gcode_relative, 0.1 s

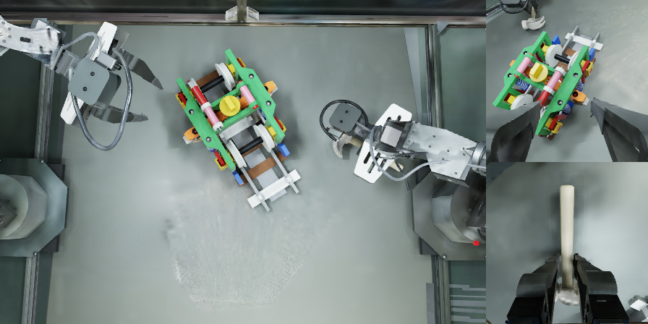R 130 -271 34, 12 1 -99, -86 50 -9, 15. L 170 149 242, -20 -67 -71, -87 46 -19, 45. Camera -4 0 845, 13 -1 -99, 1 -100 1

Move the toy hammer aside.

T1 G91 G1 X0.0 Y0.0 Z0.0 A0.0 B0.0 C0.0 S0.0
T2 G91 G1 X0.0 Y0.0 Z0.0 A0.0 B0.0 C0.0 S45.6
